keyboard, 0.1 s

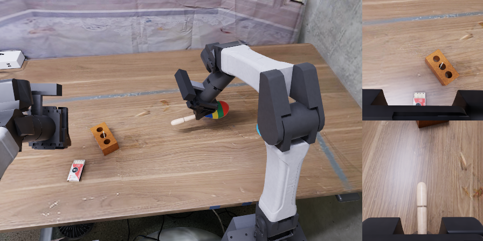R 61 618 519, -52 85 -8, -27 -8 96, 13. L -310 558 369, 2 78 62, 100 -1 -1, 32. Camera 699, 1 78 63, 100 -1 0

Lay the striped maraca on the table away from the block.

R> a9 r8 w26 i3 e3 x13 L> x1
